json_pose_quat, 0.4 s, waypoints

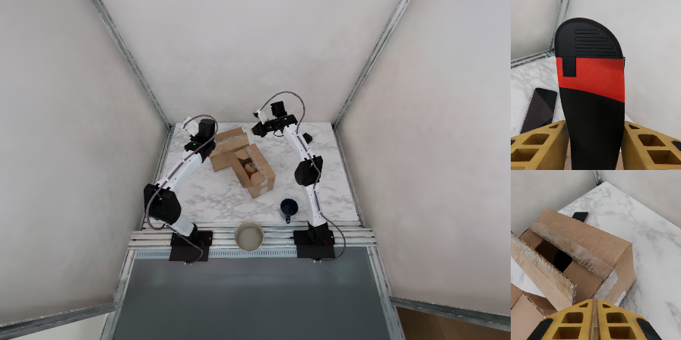R 519 2 222, 23 81 -54, 84 -45 -31, 1. L 466 266 291, 82 44 -37, 57 -69 45, 37. Camera -157 1 984, 49 -1 -87, -1 -100 1
{"right": {"position": [0.519, 0.002, 0.222], "rotation": [0.353, -0.787, -0.390, -0.322], "gripper": 0.001}, "left": {"position": [0.466, 0.266, 0.291], "rotation": [0.003, 0.728, 0.395, 0.560], "gripper": 0.037}}

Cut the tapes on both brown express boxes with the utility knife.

{"right": {"position": [0.518, 0.002, 0.218], "rotation": [0.353, -0.792, -0.387, -0.314], "gripper": 0.000}, "left": {"position": [0.468, 0.267, 0.296], "rotation": [0.006, 0.723, 0.397, 0.566], "gripper": 0.000}}
